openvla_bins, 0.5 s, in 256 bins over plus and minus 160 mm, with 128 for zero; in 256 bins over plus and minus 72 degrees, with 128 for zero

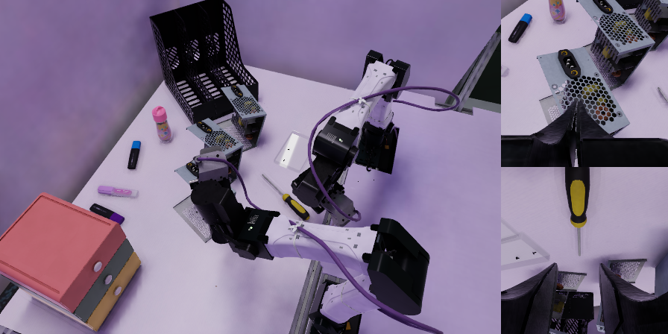R 137 61 992, -9 51 86, -77 51 -38, 37. L -99 31 869, -29 -62 72, 95 -24 18, 0. Camera 942, 0 -60 -80

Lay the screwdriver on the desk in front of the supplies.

128 128 127 128 128 128 117 128 128 128 128 128 128 0
